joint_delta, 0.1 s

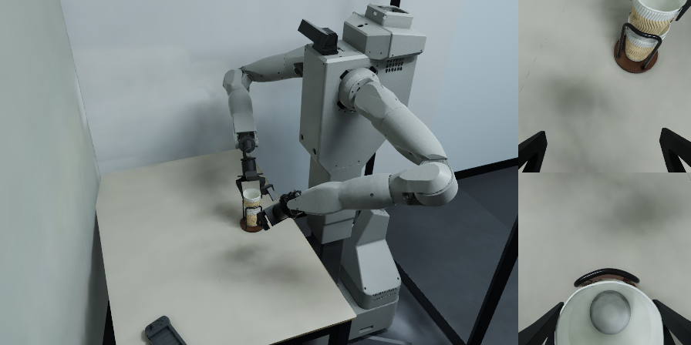R joints -59 -45 93 119 -60 -45 1, 395 44 151, 9 56 -82, 97 -23 -5, 71. L joints 36 85 -67 -123 45 19 29, 405 243 196, 22 -63 -75, -95 -32 0, 89. Camera 909 1486 1315, -29 -77 -56, -94 35 0

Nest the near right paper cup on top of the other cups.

R511505514483524527509497 L500500500500500500500501
